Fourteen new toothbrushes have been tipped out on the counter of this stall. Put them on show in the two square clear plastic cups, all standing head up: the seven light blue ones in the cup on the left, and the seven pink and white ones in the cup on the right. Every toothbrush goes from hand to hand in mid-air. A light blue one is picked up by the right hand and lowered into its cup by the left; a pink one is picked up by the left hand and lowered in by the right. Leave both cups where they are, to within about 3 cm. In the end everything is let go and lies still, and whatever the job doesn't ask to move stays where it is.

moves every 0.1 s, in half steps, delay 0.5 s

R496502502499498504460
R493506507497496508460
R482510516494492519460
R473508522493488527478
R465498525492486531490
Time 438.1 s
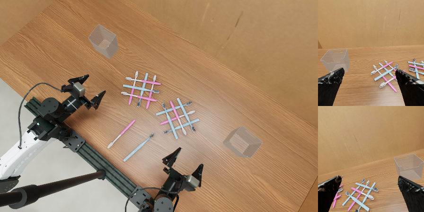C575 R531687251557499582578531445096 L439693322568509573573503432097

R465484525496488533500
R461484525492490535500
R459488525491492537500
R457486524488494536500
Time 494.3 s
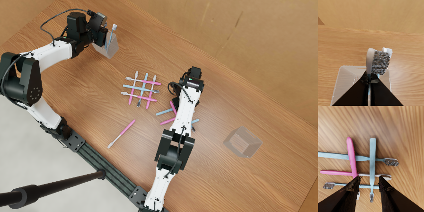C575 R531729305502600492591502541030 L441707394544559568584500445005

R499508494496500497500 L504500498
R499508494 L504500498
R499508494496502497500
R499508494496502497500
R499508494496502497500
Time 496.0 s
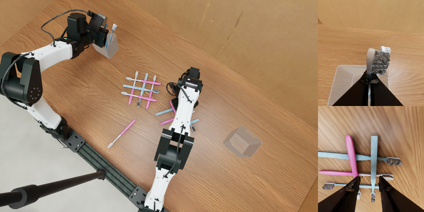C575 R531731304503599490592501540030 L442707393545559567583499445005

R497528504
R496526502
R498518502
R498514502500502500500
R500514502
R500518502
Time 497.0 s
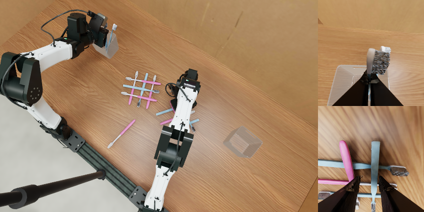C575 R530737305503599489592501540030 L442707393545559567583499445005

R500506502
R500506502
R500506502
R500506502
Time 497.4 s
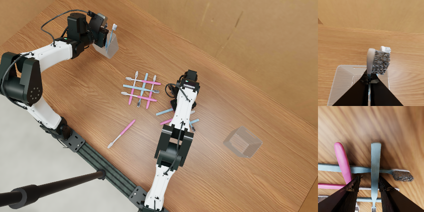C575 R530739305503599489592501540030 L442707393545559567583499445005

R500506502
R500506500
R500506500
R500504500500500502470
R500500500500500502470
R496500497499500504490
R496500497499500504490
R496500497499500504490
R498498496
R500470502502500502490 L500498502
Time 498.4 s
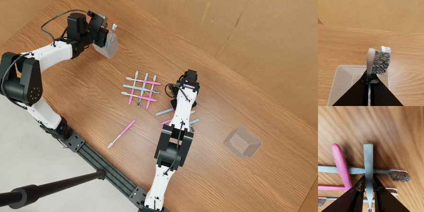C575 R531739306505599490592499540011 L442707393545559567583499445005

R505440509508500501490 L498498502
R508436513510500499490
R515410524518506498490
R519386524522512497490
R521378524526514497490
R517394522528526500490
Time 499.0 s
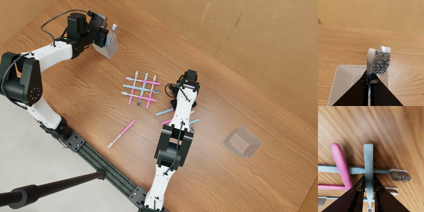C575 R530738304504599487592502540011 L442707393545559567583499445005

R512414513525538505490
R509426511524548511490
R506428513524552511490
R504424514526554513490
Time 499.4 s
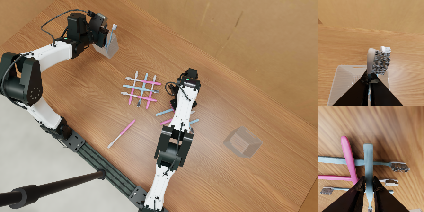C575 R530733304503599487592502539011 L442707393545559567583499445005

R502420516526554513490
R502420512524554515490 L500498502500500502521
R501426510522554515490 L500498502500500502521
R499430510520554518490 L499498504500500502514
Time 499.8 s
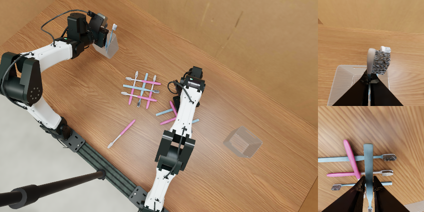C575 R531728305499600493597502523011 L442707393545559567583499445005

R499428510518554518490 L501498504
R498428512519554520490 L489472495504500501500
R498426512519554520490 L478448487508502501500
R500426512518550518490 L476424469509500493500
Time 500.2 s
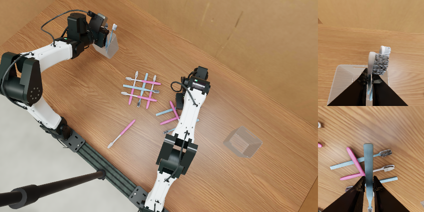C575 R530722306491600500599509494011 L442707393545560567583499445024

R500428512516544516490 L476402455514496486500
R500432512516540514490 L474408441510494481500
R501438510515530510490 L482446456502494486500
R501436510515528510490 L500468450500492482500
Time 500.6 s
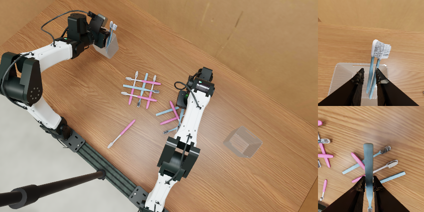C575 R530720306484599505595517473011 L442708392544561565583498445024

R503434508513528510490 L518482437499492478500
R503434508514532512490 L528476422500490472500
R505436507515526508490 L525470442503490477500
R503432510515526510490 L527478446501488476530
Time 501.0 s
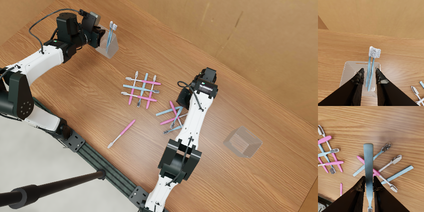C575 R529717308478597511585524454011 L439694386548554569583497445024

R501432510515528510490 L531492444501484474530
R501432510514532512490 L541500430498484470514
R503436508513526510490 L522498451497484478500
R503436508513526510490 L518496455495482476500
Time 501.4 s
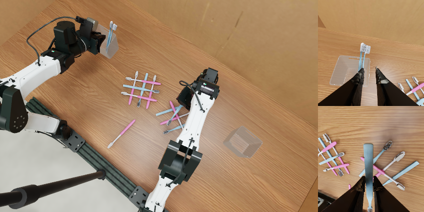C575 R528715308474595515576530442011 L443691375553548570583487446024

R503434510514528512490 L524494451499482474500
R501432510512530515490 L536496435498482468500
R503436508513524510490 L516498456497482476500
R503438510511524511490 L513500458495480476500
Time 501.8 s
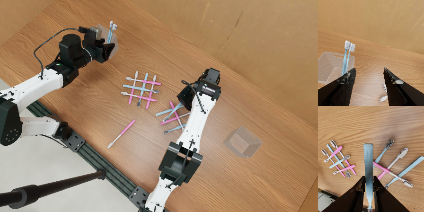C575 R527713309471594518568533434011 L450690366557541571582478447054

R503442510512526513490 L520496453497478474500
R502444512510530517490 L532496437498480470500
R503446510510524513490 L511498460497480476500
R501452508508524513490 L506508465495478478500
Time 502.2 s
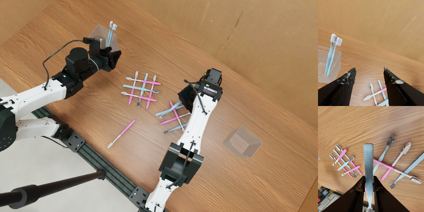C575 R526712310467592521556537426011 L458690357560534573580467450054

R501458510506526515490 L515512460495476478500
R502464512504528518490 L529522446493478477500
R503466508504524516490 L512530464492478485500
R497468510504522516490 L508522467494476485500
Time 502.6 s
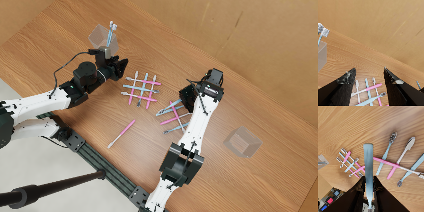C575 R526711311464590524545540420011 L466689347561527574577456453054

R492468513502522518490 L517508462497476478500
R486468514501524520490 L532504450497478474500
R488470514502520516490 L516508468497478480500
R491468511502522518490 L516500468497476478500
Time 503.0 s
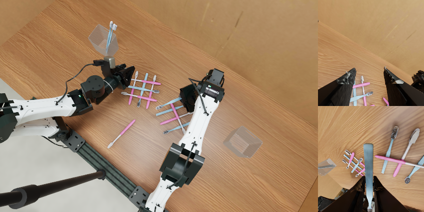C575 R525710313460588527532541415011 L473689339561521576572446456054

R493468509501524520490 L525492460499476474500
R491466507499526522490 L536490447498478470500
R493466505500520518490 L520490467499478476500
R495464509500520516490 L518490467499478476500
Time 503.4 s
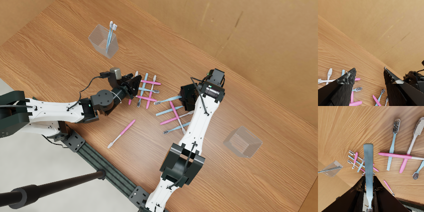C575 R523708314457585530519541411011 L480692329560516578568438460054

R495460511502522518490 L525490460499476474500
R498456514502524518490 L537494445498478472500
R500458512504518516490 L519496463499480480500
R498448516507512509490 L528496482499480478500
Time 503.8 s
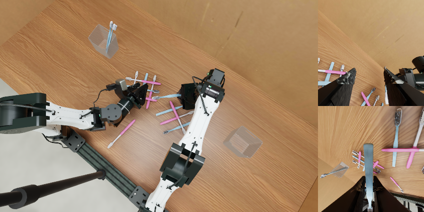C575 R522707315453582532504539408011 L487692319557509581561429464054

R497438525510508503490 L545492492499478474500
R500434528512504498490 L555496491499482476500
R501446522512502498490 L543500521500486486500
R498464514508500501490 L530500547501488496500
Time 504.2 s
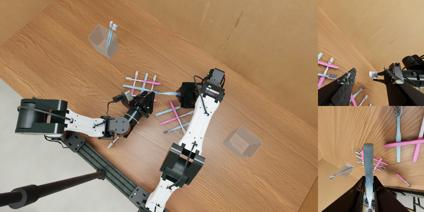C575 R520706317450580534494536407011 L494691312554502584554422467054

R497474508506500501490 L524496559502490498500
R497474510508500501490 L517496550502494500500
R497472510508500499490 L517500540
R497472508508500499490 L518502534
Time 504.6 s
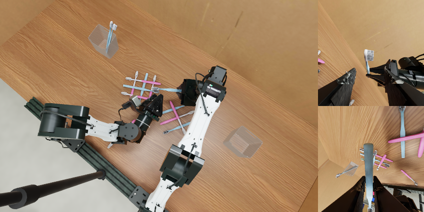C575 R521701319451578538489537408011 L503691309548495588543414472054

R499470510508500499490 L518500534
R499472508508500499490 L515500526
R499478508508498501490 L513500521
R499484506508498501490 L510502519
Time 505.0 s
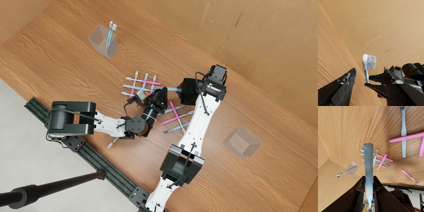C575 R521701319450578537488537408011 L506690317543493590542413474054

R499486506508498501490 L508502519
R499486504506498501490 L506502515
R496486502 L505502509
R498486502 L501506504
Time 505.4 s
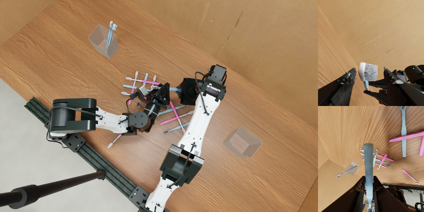C575 R520701319450578537488536408011 L508690321544493590543414473054

R498486502 L498510500
R498484502 L496514497498498502500
R498482502506498501490 L496514497
R498482502506498501490 L494512499
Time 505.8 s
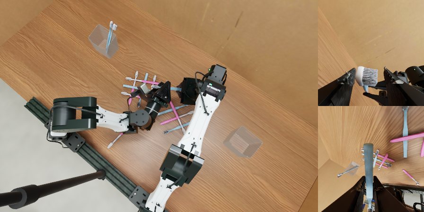C575 R521701320450578538488537408011 L509689322544493590542414473054

R498482502 L494512501
R498482502 L494512501
R498484502 L494512501
R498482502 L494512501
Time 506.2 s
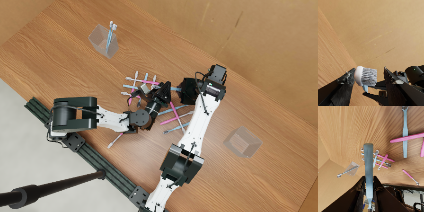C575 R521701320450578538488537408011 L509690322544493590542414473054

R498482502 L494512501
R498482502 L494510501
R498482502 L494510499
R498482502 L496508499
R498484502 L496508499
R500486502 L496506499
R500486500 L498506498
R502486500 L498506498
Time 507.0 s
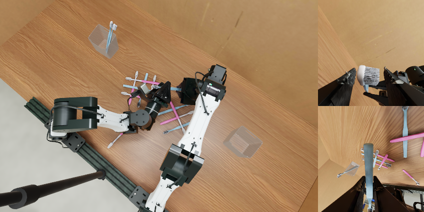C575 R520701320450578538488537408011 L509690323544493590542413473054

R502488500 L498506498
R502488500 L498506498
R502488500 L498506498
R502488500 L498506498
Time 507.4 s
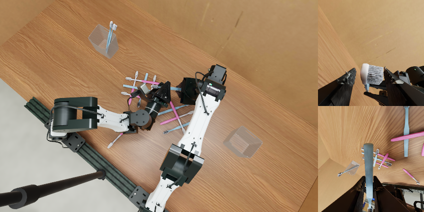C575 R520701320449577538488538408011 L509690323543494590542413473054

R502488500 L498506498
R502488500 L498504498
R502488500
R502488500
R502488500
R500488500
R500488500
R500490500 L500500500500500500460
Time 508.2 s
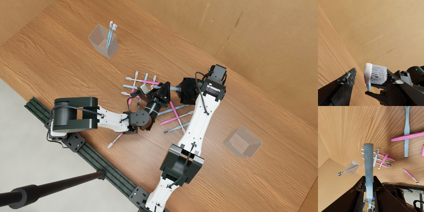C575 R520701320449577538488538408011 L508691323543494590543414474054

R502488500 L500500500500500500460
R502488500 L500500502500500500467
R498486502 L499500504500498500485
R496486502 L499496506500498498489
R500488502 L501494506
R500488500 L501494506
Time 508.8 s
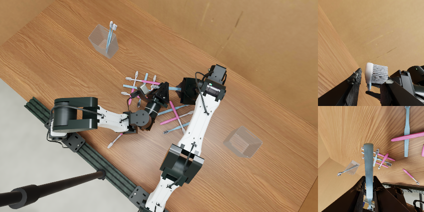C575 R520701320449577538489538408011 L509691322544494590543414473025

R500488502 L501494506
R500488500502502500520 L501494506
R500486500502502500520 L501494506
R514476496502502500515 L502494504
